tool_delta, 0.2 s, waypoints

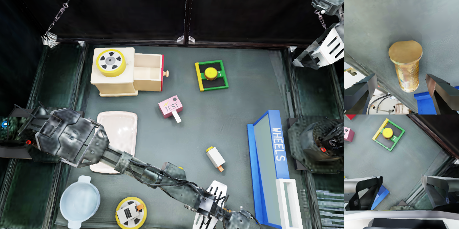R 345 480 354, -28 90 32, 75 0 66, 64. L 138 748 -43, 43 88 -23, 47 0 89, 64. Camera 784, -1 93 36, 100 1 0

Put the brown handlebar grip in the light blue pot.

R500500499500500500500 L522506529500504500500
